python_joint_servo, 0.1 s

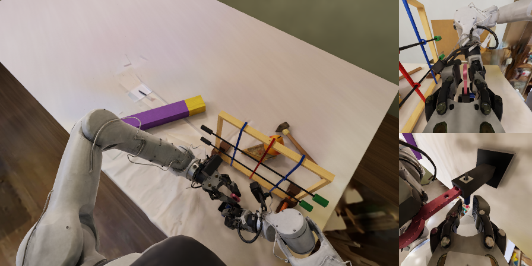R joints 6 -53 -12 -100 63 29 42, 337 36 77, -20 69 -70, 2 -71 -70, 24. L joints -11 -46 48 -94 30 -23 65, 381 43 167, 6 -98 19, -100 -6 0, 18. Camera 177 17 868, 38 33 -86, 66 -75 0
right.servo_j([0.101, -0.923, -0.211, -1.744, 1.102, 0.512, 0.730])
right.gripper.move(0.024)
left.servo_j([-0.195, -0.810, 0.830, -1.643, 0.526, -0.402, 1.128])
left.gripper.move(0.018)

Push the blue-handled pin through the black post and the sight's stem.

right.servo_j([0.131, -0.889, -0.201, -1.757, 1.105, 0.521, 0.767])
left.servo_j([-0.193, -0.778, 0.848, -1.624, 0.565, -0.426, 1.162])
